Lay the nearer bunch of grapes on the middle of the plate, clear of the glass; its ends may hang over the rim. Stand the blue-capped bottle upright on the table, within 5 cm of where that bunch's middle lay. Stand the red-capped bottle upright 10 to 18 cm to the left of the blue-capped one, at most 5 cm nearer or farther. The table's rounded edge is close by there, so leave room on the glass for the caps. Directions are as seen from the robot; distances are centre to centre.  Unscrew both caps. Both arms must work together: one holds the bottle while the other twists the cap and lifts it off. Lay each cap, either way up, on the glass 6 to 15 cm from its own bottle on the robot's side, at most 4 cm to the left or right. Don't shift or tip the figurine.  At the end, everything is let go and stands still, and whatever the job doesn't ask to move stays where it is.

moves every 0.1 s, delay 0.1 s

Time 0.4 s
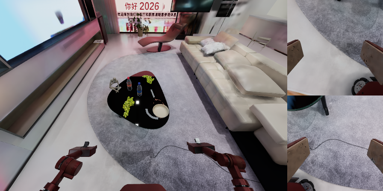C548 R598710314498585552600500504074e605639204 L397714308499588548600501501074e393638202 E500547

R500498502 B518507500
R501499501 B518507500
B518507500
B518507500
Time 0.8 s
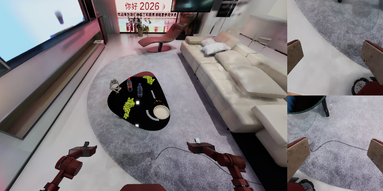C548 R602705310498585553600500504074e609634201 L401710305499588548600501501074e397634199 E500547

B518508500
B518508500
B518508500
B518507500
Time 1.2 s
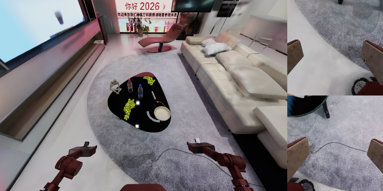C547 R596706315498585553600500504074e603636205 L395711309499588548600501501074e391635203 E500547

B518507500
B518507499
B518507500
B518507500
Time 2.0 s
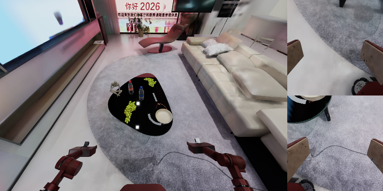C547 R594706316497585553600500505074e602635206 L393711308498588548600501502074e390635202 E500547

B518507500
B518508500
B518508500
B518508500
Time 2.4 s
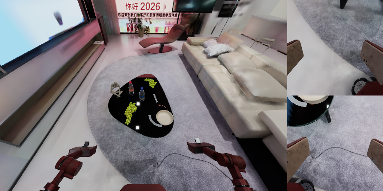C548 R598708312498585553600500504074e605637202 L397713306499588548600501501074e393637200 E500547

B518507500
B518507499
B518507500
B518507500
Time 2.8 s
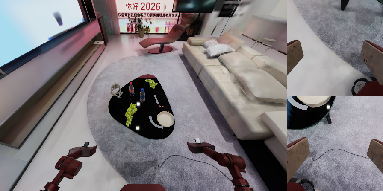C548 R599709312498585553600500504074e607638202 L398714304498588548600501501074e395638199 E500547

B518507500
B518507500
B518507499
B518507499
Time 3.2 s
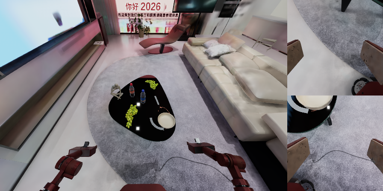C547 R600706314497585553600500505074e609635205 L399711306498588548600501502074e397635200 E500547

B518507500
B518507500
B518508500
B518508500
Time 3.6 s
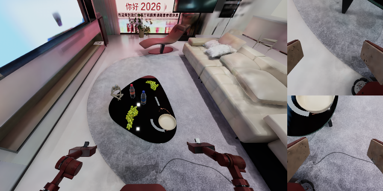C548 R599712310498585553600500504074e607641201 L398717304499588548600501501074e395641198 E500547

B518508500
B518507500
B518507500
B518507500
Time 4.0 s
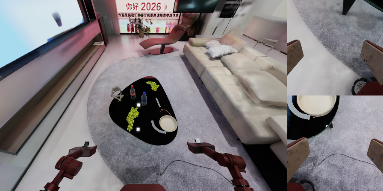C547 R599710316498585553600500504074e606639207 L398714311499588548600501501074e394638205 E500547

B518507500
B518507500
B518507499
B518507500
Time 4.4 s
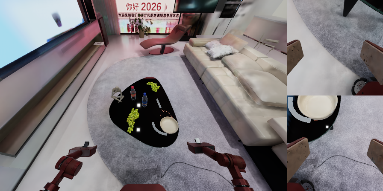C548 R603706316497585553600500505074e611636206 L402711308498588548600501502074e399635202 E500547

B518507500
B518507500
B518507500
B518508500
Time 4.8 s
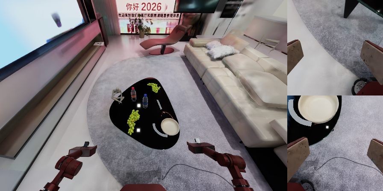C547 R594705310498585553600500504074e601634200 L393709304499588548600501501074e389633198 E500547

B518508500
B518508500
B518507500
B518507500
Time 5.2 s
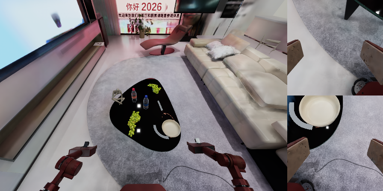C547 R600706315498585553600500504074e608636206 L399711309499588548600501501074e396635203 E500547

B518507500
B518507500
B518507499
B518507499
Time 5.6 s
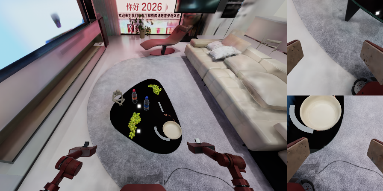C547 R597706311497585553600500505074e605635201 L396711304498588548600501502074e393635198 E500547

B518507500
B518507500
B518507500
B518508500
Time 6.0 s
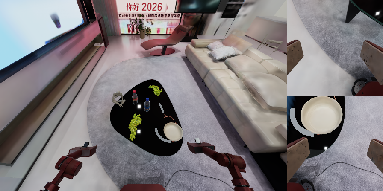C548 R597707311498585553600500503074e603637201 L396712306499588548600501500074e391636200 E500547

B518508500
B518508500
B518507500
B518507500
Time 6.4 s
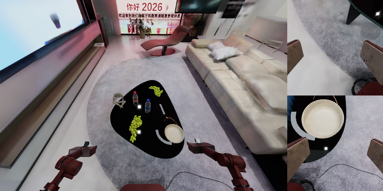C547 R599707313498585553600500505074e607636203 L398711306498588548600501502074e395636200 E500547

B517507500
B517507500
B518507500
B518507499
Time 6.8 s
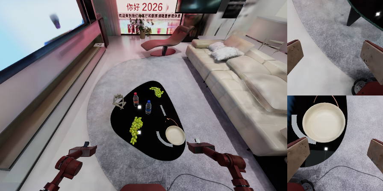C548 R599708310498585553600500504074e606637200 L398712304499588548600501501074e394636198 E500547

B518507499
B518507500
B518507500
B518507500
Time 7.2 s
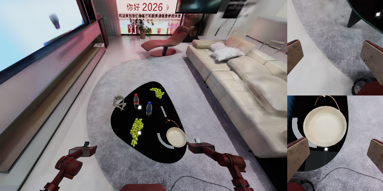C548 R596709313497585553600500505074e605639204 L395714305498588548600501502074e393638199 E500547

B518508500
B518508500
B518508500
B518507500
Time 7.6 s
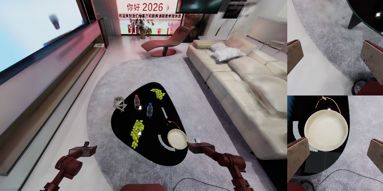C547 R598707312498585553600500504074e606637202 L397712305499588548600501501074e394636199 E500547

B518507500
B518507500
B518507500
B518507500
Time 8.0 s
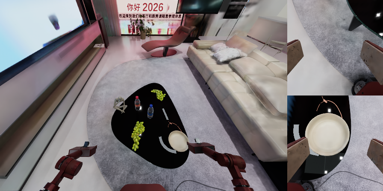C547 R596709313498585553600500504074e604638203 L396714307499588548600501501074e392638201 E500547

B518507500
B518507500
B518507500
B518507500
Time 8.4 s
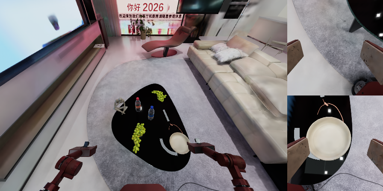C547 R596707314497585553600500505074e605636205 L395712305498588548600501502074e393636200 E500547

B518507500
B518507499
B518508499
B518508500
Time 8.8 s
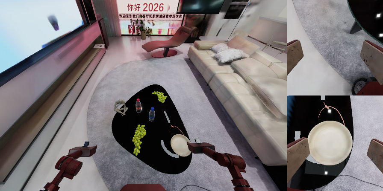C547 R600707311498585553600500504074e607636201 L399712305499588548600501501074e395636199 E500547

B518508500
B518507500
B518507500
B518507500
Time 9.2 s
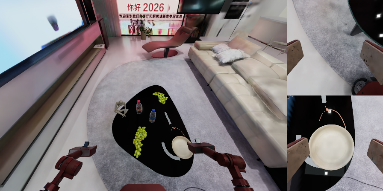C547 R598710313498585553600500504074e606639203 L398714306499588548600501501074e394638200 E500547

B518507500
B518507500
B518507500
B518507500
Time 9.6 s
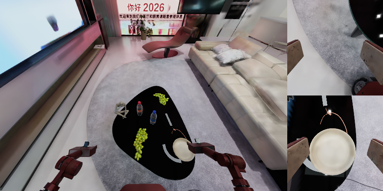C548 R598710310498585553600500503074e605639201 L397714306499588548600501500074e392638200 E500547

B518507500
B518507500
B518508500
B518508500
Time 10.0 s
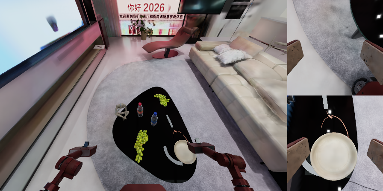C548 R596709309499585553600500501074e601639199 L395714309500588548600501498074e389638203 E500547

B518508500
B518507499
B518507500
B518507500
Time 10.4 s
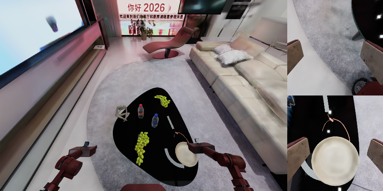C548 R597710311498585553600500503074e603639201 L396714306499588548600501500074e391638200 E500547

B518507500
B518507500
B518507500
B518507500
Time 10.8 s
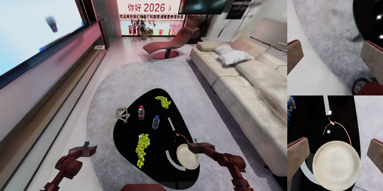C547 R598708313498585553600500503074e605637203 L397712308499588548600501500074e393636202 E500547

B518507500
B518507500
B518507500
B518508499
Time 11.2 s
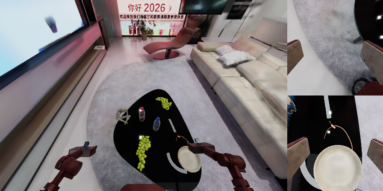C547 R599705312498585553600500503074e605635202 L398710308499588548600501500074e393634202 E500547

B518508500
B518508500
B518507499
B518507500
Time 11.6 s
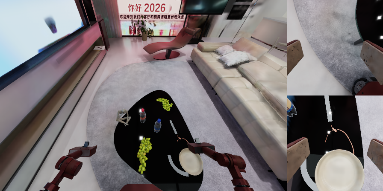C548 R596709309499585553600500502074e601638199 L395713307500588548600501499074e389637202 E500547

B517507500
B517507500
B518507500
B518507500
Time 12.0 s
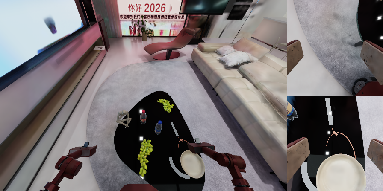C547 R602707315497585553600500505074e611637206 L401712308498588548600501502074e398636202 E500547

B518507500
B518507500
B518507500
B518507500
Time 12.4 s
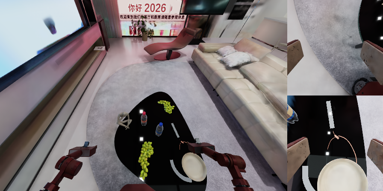C547 R596707314498585553600500504074e604636204 L395712307499588548600501501074e392636201 E500547

B518508500
B518508500
B518508499
B518507499
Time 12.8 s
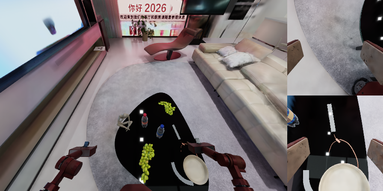C547 R598706314498585553600500504074e605635204 L397711308499588548600501501074e393635202 E500547

B518507500
B518507500
B518507500
B518507500
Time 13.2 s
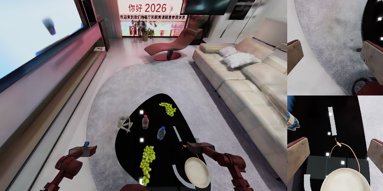C547 R600706315497585553600500505074e608635206 L399710307498588548600501502074e396635201 E500547

B518507500
B518507500
B518507500
B518507500
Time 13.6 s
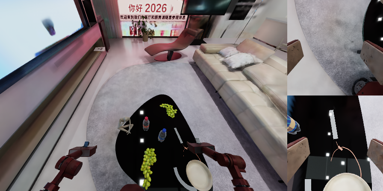C547 R597707313498585553600500504074e604636204 L396712308499588548600501501074e392636202 E500547

B518507500
B518508500
B518508499
B518508499
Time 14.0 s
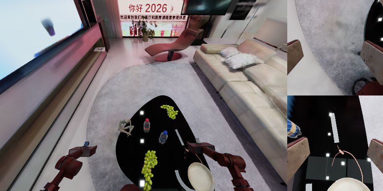C547 R600708314498585553600500504074e608637204 L399713307499588548600501501074e396637202 E500547

B518507500
B518507500
B518507500
B518507500
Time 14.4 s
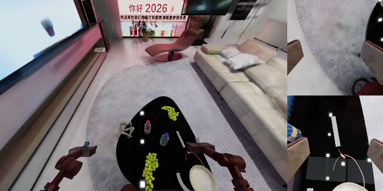C547 R594709318498585553600500504074e602639208 L393714311499588548600501501074e390638206 E500547

B518507500
B518507500
B518507500
B518507500
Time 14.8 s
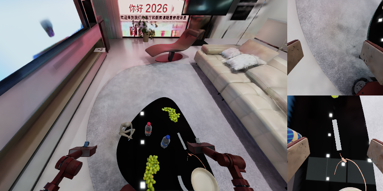C547 R599708313498585553600500504074e606637203 L398712307499588548600501501074e394636201 E500547

B518507500
B518507500
B518508499
B518508500
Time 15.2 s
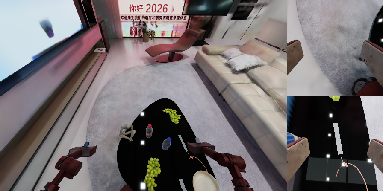C547 R599708314498585553600500504074e607637204 L398712307499588548600501501074e395636201 E500547

B518508500
B513506500
B508504500
hold
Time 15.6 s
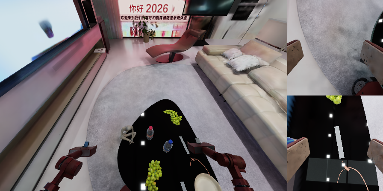C547 R598708313497585553600500505074e607637203 L397712305498588548600501502074e395637199 E500547

hold
hold
hold
E500643
E500643
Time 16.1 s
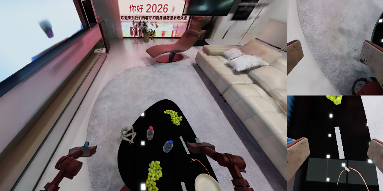C546 R600708314498585553600500504074e608637205 L399712308499588548600501501074e396636202 E500551

E500598
E500527
hold
hold
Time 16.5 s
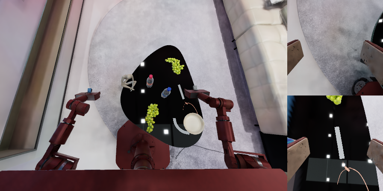C576 R595699308498585553600500503074e601628199 L394703304499588548600501500074e390627198 E500576

R489492493493504501500
R479484486486507502500
R486489492491504501500
R496497498
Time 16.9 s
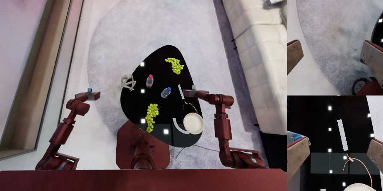C576 R590695305499590543600502498074e597628202 L394703304499588548600501500074e390627198 E500576

hold
hold
hold
R494503499e498500500
R478510494497501503500e494501501
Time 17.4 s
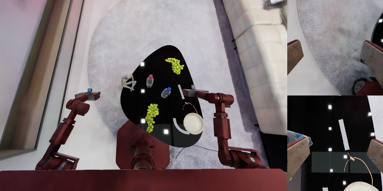C576 R589694305500591542600502497074e595629203 L394703304499588548600501500074e390627198 E500576

R458518487494502506500e489501504
R440523481491503508500e483501506
R427526474489503509500e479501508
R420526467488503508500e477500508
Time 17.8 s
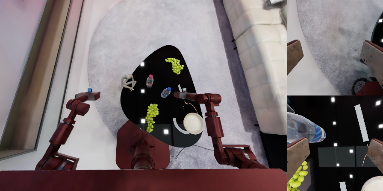C576 R569703298493594532599511492074e590629205 L394703304499588548600501500074e390627198 E500576

R417524460487503506500e475499509
R420522455486503503500e473498510
R428519452487503501500e473497511
R438516452489503498500e475496509
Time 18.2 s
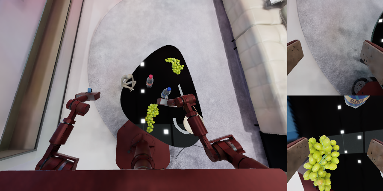C576 R535714280487598513597515482074e580628209 L394703304499588548600501500074e390627198 E500576

R451513456491502495500e477496509
R461510461494502495500e479495508
R473508469496502494500e482496506
R483506476497502494500e485496506
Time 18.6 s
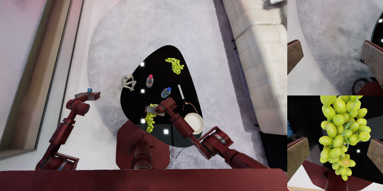C576 R516719261494600501597506476074e570627213 L394703304499588548600501500074e390627198 E500576

R489503484499502495500e490497504
R494502491500500497500e494498502
R498501497e498499501
hold
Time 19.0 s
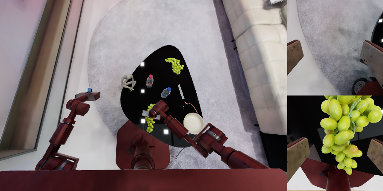C576 R512721255500600499597499474074e566626214 L394703304499588548600501500074e390627198 E500576

hold
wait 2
R501505502
R502511503500501500500
R502513503
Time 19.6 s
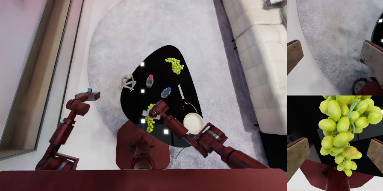C576 R513723256501600500597499474074e566626215 L394703304499588548600501500074e390627198 E500576

R502508502
R500507501
R500512501
R500513501
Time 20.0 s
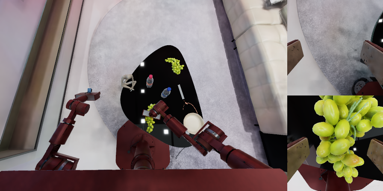C576 R513727256501600500596499473074e565625217 L394703304499588548600501500074e390627198 E500576

R500513500
R499513500
R499513501e496497511
R500507501e500499509
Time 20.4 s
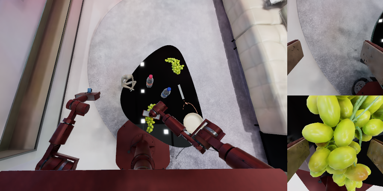C576 R513733256501600499596499473074e563624219 L394703304499588548600501500074e390627198 E500576

R500503501
R500504500
R500502501500501500460
R500500501500501500460
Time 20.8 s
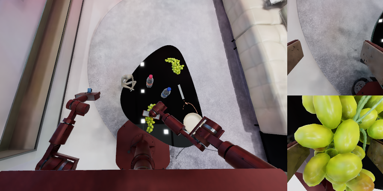C576 R516735261501600500597499474063e565623226 L397703307499588548600501501074e393627201 E500576

R500500500500500500460
R500500500500500500460
R499500500500500500460
R500500500500500500460
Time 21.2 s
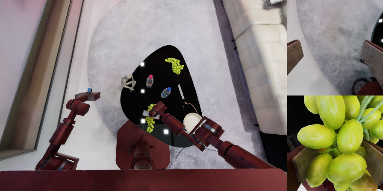C576 R516735261501600500597499474051e565623226 L397703307499588548600501501074e393627201 E500576

R500487500
R500475500
R519472498500495500490
R539473494500490500490
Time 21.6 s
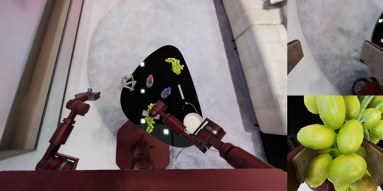C576 R516727261500600500597500476051e570625223 L396703307499588548600501501074e393627201 E500576

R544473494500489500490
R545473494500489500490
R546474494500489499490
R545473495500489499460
